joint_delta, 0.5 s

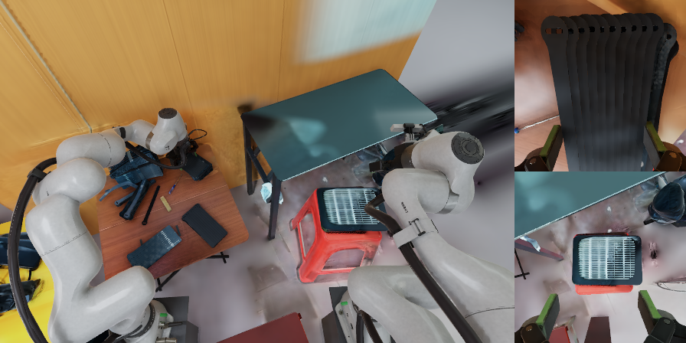R joints -4 -63 -8 -161 -2 126 -6, 347 -446 389, 47 2 -88, -1 -100 -2, 91. L joints 31 51 -45 -97 46 131 -81, 674 288 43, 5 -1 -100, 75 -65 4, 91. Camera -152 -7 1140, 57 -3 -82, -6 -100 -1

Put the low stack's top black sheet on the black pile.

L506500496492500497500500
